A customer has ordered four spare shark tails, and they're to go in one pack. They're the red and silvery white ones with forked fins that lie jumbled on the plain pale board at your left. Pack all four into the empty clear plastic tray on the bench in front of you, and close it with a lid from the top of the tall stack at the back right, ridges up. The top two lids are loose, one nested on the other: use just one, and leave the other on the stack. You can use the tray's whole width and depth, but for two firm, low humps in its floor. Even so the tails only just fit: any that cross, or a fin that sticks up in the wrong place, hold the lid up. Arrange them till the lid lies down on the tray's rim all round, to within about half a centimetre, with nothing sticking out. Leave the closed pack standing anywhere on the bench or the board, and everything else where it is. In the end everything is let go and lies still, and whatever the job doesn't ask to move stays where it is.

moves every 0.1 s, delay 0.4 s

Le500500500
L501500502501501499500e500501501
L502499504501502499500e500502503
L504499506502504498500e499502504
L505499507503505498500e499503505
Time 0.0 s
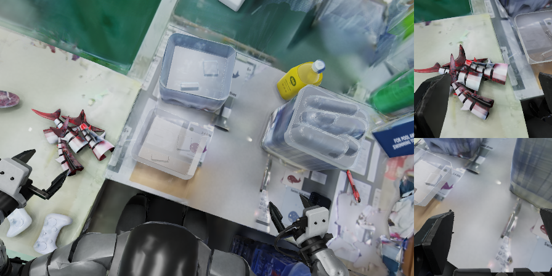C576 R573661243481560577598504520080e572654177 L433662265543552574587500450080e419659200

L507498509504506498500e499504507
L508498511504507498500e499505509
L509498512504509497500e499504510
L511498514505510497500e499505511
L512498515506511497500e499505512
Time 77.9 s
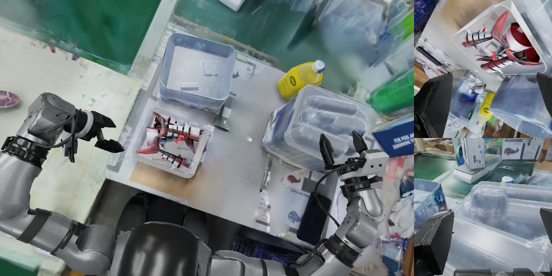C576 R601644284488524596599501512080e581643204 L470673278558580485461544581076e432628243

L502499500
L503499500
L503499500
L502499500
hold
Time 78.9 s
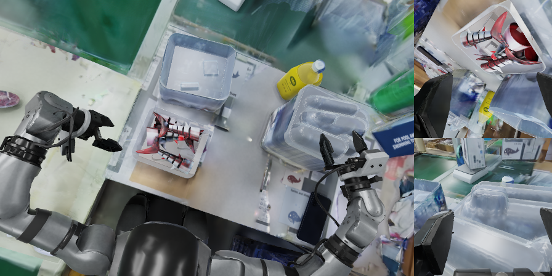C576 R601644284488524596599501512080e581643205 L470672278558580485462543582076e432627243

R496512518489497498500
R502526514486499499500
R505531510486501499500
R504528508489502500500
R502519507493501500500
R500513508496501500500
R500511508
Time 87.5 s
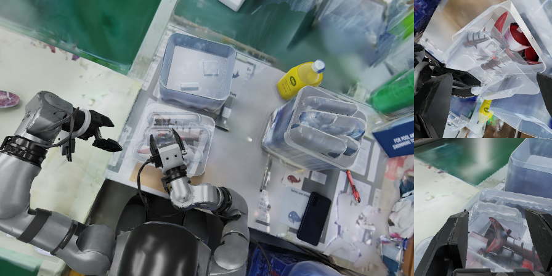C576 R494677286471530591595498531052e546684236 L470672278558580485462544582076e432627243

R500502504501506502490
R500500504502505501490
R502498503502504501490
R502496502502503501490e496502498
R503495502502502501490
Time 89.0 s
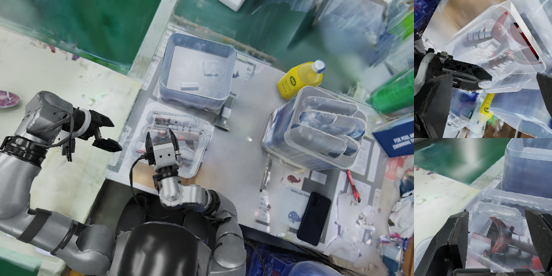C576 R492680287480530593598498521051e540687233 L470672278558580485462544582076e432627243

R502512499
R502512498498501499490
R501512499
R500511499
R500510499
R500509500
R499509500
R500510500
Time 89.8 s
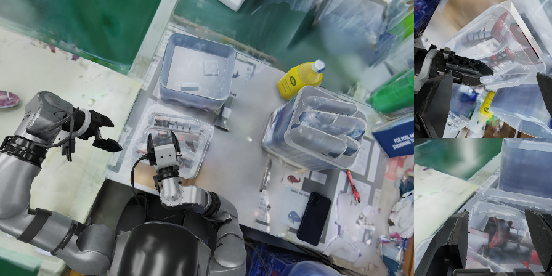C576 R493685287481532593598499520051e541688232 L470672278558580485462544582076e432627243

R499507499
R500506499
R499507499
R499507499499500500514
R499505499499500499511
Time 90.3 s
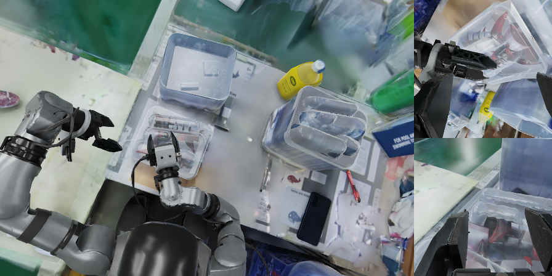C576 R494688287482532593598498520051e543689230 L470672278558580485462544582076e432627243

R499504499499500499509
R499503499
R498503499
R498502499
hold
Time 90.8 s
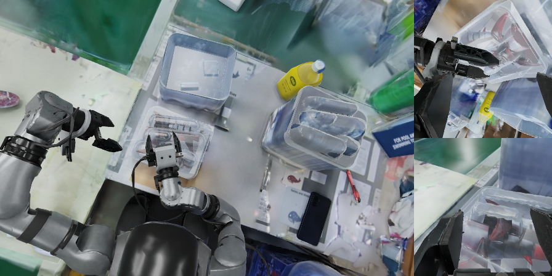C576 R494689287482532593598498519062e543689229 L470672278558580485462544582076e432627243

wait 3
R501488500498500500500
R501476500497500500500
R510476499494498499484
R521485499493496498484
R530494498491494498471
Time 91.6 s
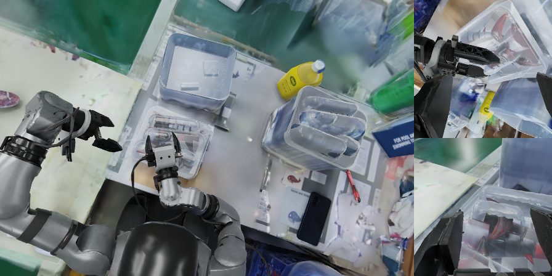C576 R493689287483533593598497519062e543689230 L470672278558580485462544582076e432627243

R533497498491493498479e523493500
R533498498491492499472e526492498
R533499498492492499481
R521499498495495499491
R514503498495496500493
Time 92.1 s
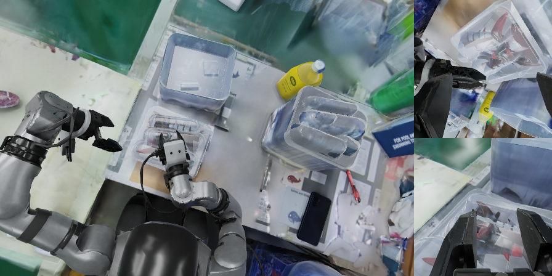C576 R502683286479543588597497525027e546686234 L470672278558580485462544582076e432627243

R513508499495496500494
R516513500496497499500
R513513501497498500500
R510509502
R508507502
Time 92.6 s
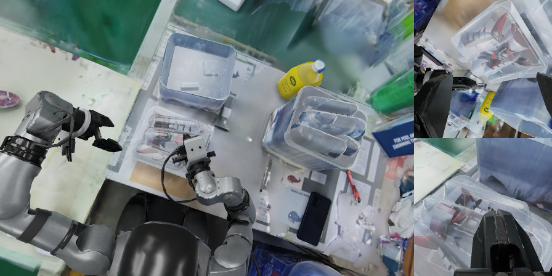C576 R512684286473551581594498533000e554683232 L470672278558580485462544582076e432627243

R506506502e507498495
R505503502e507497497
R502503501
R500505501
R502506501
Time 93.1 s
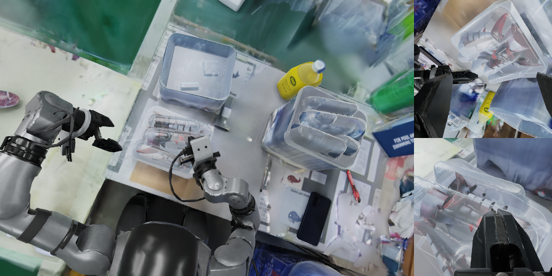C576 R515690285471554579594499535000e557684228 L470672278558580485462544582076e432627243

R502505501
R501504501
R502503500
R502503499
R502503499
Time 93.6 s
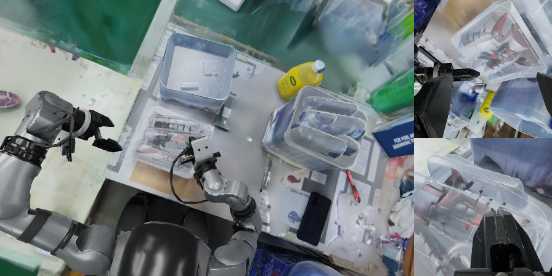C576 R515691286471553579594499535000e558684226 L470672278558580485462544582076e432627243

R502503499
R502503499
R502503499
R502502499
R502502500
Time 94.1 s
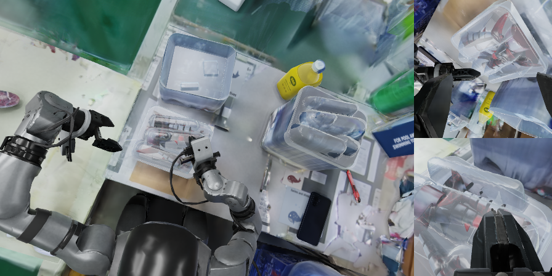C576 R515692286471553580594499535000e559685226 L470672278558580485462544582076e432627243

R501501500
hold
R500492500501500500500
R500483500503500501500
R506474500506499503520
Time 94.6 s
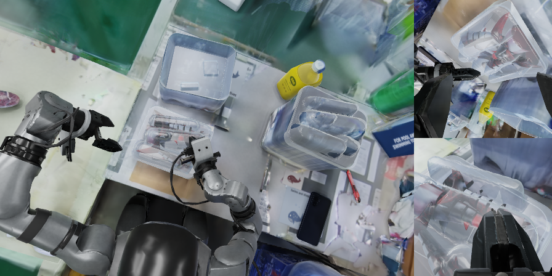C576 R515692286471553580594499535000e559684226 L470672278558580485462544582076e432627243

R512467500510499505520
R519464499512498506540
R522463498514498508532
R525460499515498508540
R527457501517499507533
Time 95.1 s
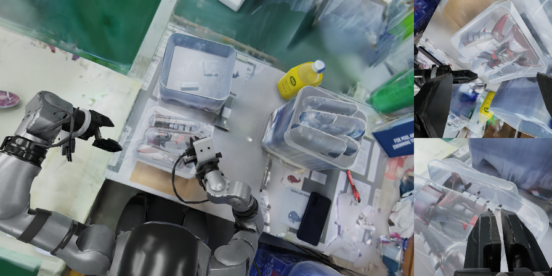C576 R519687285471551581594497535018e561683224 L470672278558580485462544582076e432627243

R518467502513499505519
R508478503509500504505
R502486503506500502500
R501490503504501501500
R500491503503501501500
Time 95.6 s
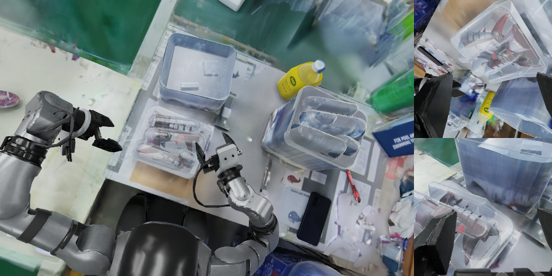C576 R529676283464537586592500538079e568680217 L470672278558580485462544582076e432627243

R500491502503501501500
R500494501
R500496501
R500498501
hold
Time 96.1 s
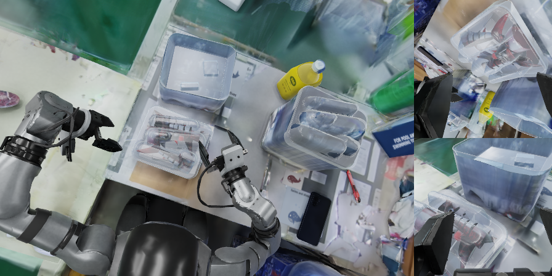C576 R529674284464533587592500538079e569679216 L470672278558580485462544582076e432627243

hold
hold
hold
hold
hold
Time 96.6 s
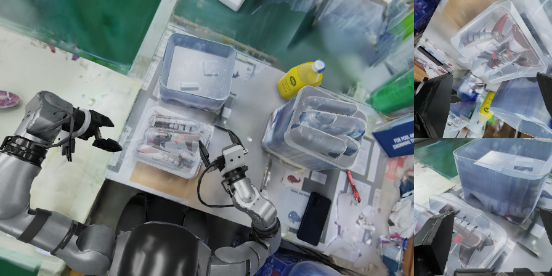C576 R529673284464532588593500538079e569679216 L470672278558580485462544582076e432627243

hold
hold
hold
hold
hold
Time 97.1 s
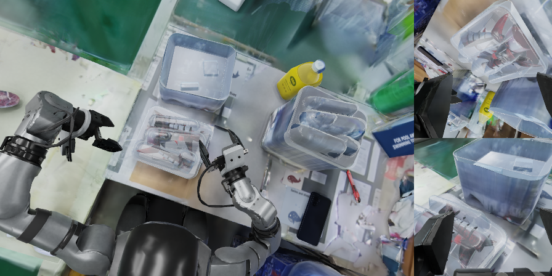C576 R529673284464532588593500538079e569679216 L470672278558580485462544582076e432627243

hold
hold
hold
hold
hold
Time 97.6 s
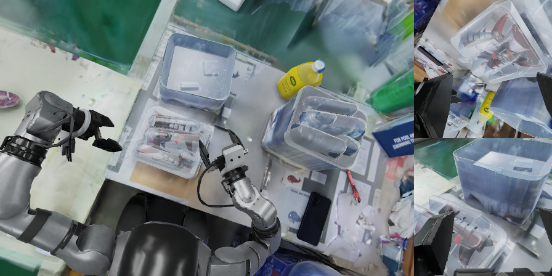C576 R529673284464532588593500538079e569679216 L470672278558580485462544582076e432627243

done
